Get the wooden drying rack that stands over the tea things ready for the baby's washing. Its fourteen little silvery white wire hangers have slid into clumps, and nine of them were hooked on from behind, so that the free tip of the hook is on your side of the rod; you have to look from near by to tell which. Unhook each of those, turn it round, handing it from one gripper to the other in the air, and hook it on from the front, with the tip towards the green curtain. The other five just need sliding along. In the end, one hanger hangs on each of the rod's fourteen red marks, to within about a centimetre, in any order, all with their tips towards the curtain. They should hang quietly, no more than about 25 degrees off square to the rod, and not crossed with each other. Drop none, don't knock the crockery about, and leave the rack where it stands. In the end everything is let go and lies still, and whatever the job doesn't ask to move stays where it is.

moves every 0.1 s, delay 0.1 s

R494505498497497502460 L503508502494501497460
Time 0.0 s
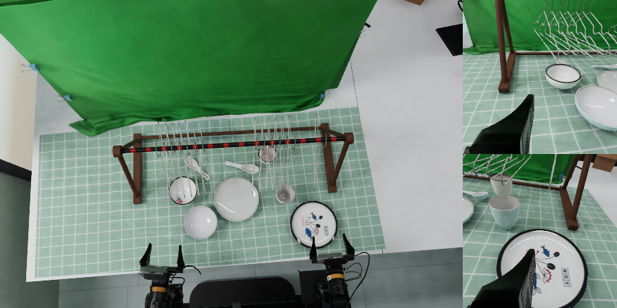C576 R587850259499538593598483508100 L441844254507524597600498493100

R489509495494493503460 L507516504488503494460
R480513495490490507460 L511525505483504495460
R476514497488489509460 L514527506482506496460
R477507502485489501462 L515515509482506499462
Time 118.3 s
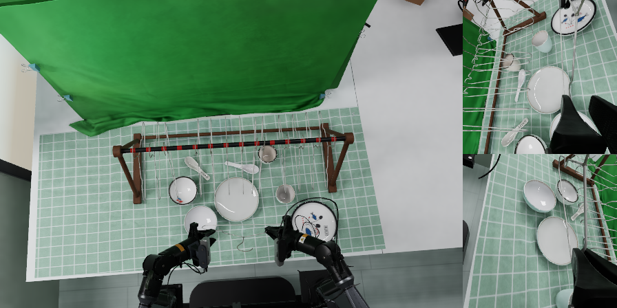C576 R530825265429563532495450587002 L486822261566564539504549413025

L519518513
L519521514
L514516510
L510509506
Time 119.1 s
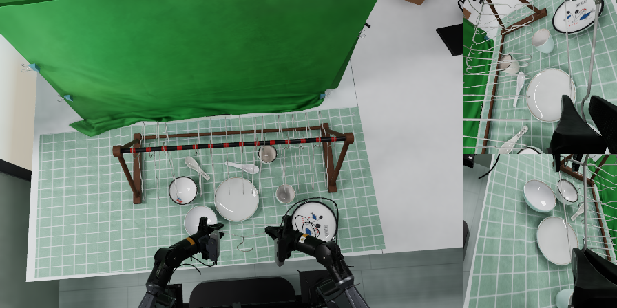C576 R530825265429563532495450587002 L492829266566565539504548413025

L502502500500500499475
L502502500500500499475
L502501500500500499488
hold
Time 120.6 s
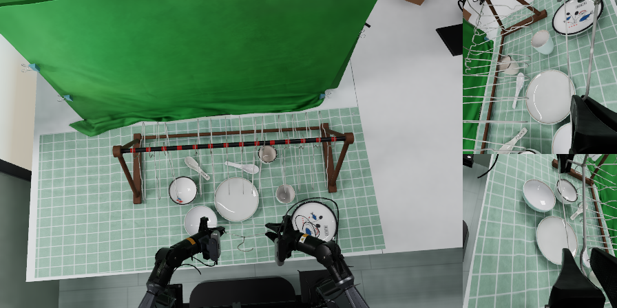C576 R532824266430563534497450586025 L493829266566564538504548412002

R521481489500499499500
R516488493500498495500
R511497499500496492500
R506501502501497493500 L492499499498496501498
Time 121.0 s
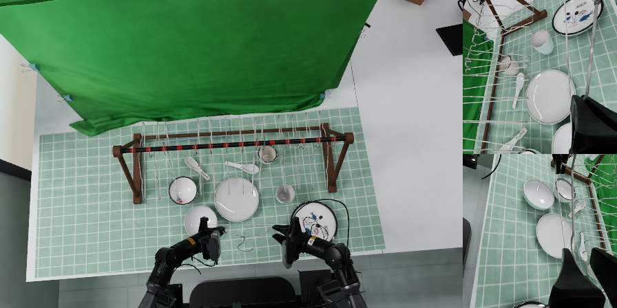C576 R536820264430564533495450587025 L493829266566564538504548412002

R504502501500498496500 L486497499496492501498
R502502500 L468492496493480502498
R501502499 L453488494490471502498
L438483494488459502498
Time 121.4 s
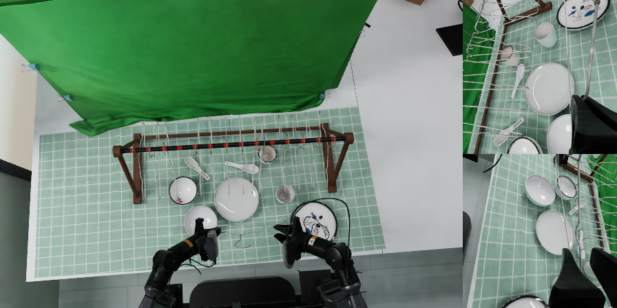C576 R537820264432566533492449586025 L485828265558568545518543411002

L431480494488451501498
L429478498490445500498
L430477503494443499498
L440480509497447499498
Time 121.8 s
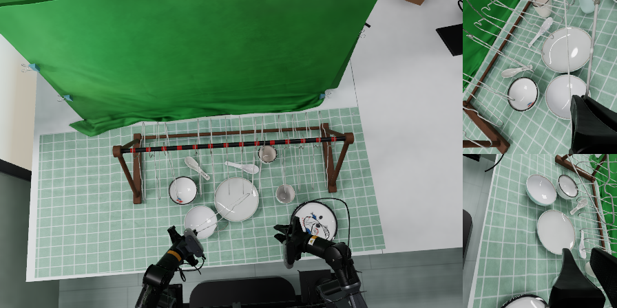C576 R537820264432566532491450586025 L464822264527576560564533430002

L448483513500451498498
L464490520500459497498
L477497526500465496498
L494508543499470491498
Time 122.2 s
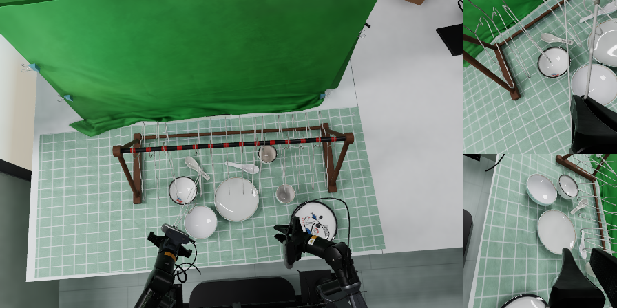C576 R538820264432567532491450586025 L451819269498577564590529468002

L506515556499473485498
L514520570501478482498
L516522579503481481498
L513520573505486484498
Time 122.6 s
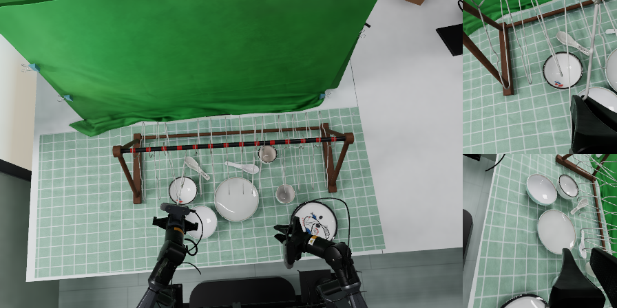C576 R538820264432567532491450586025 L454827286493580559598516490002

L509517564506489487498
L505513548505493492498
L503509538505495494498
L502507530505497495498
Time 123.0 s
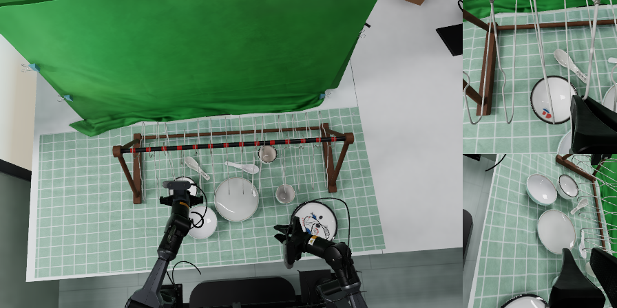C576 R538820264432567532491450586025 L457836304496580559600504502002

L501507525505497496498
L501506521505498497498
L500507518504498497498
L499502513504499499498
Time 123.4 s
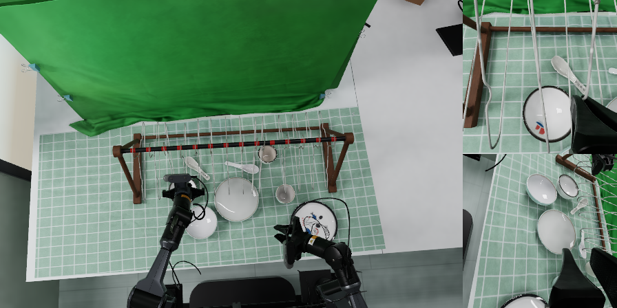C576 R538820264432567532491450586025 L459841311498579561600499505002

L498497509504499500498
L498495506503500501498
L498495505503500501498
L498495504503501501498
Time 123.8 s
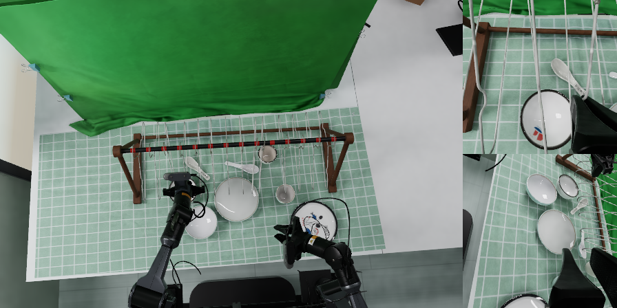C576 R538820264432567532491450586025 L459842313498579562600498506002

L498495504
L498496503
L498497502
L498498501
